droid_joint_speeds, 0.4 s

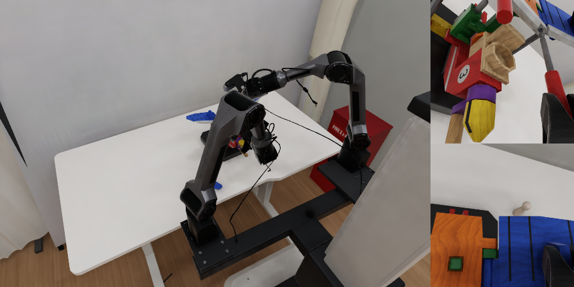R joints 51 112 -79 -54 57 70, 383 -62 218, 65 -22 -72, 6 -94 34, 8. L joints -78 116 -42 -67 -63 -28, 255 -24 175, 89 -30 -35, 5 -69 72, 12. Camera -392 449 840, 66 -33 -68, -45 -89 0

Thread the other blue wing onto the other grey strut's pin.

[0.00, 0.00, 0.00, 0.00, 0.00, 0.00, 1.00, 0.04, 0.01, -0.02, 0.04, 0.02, 0.00, 1.00]
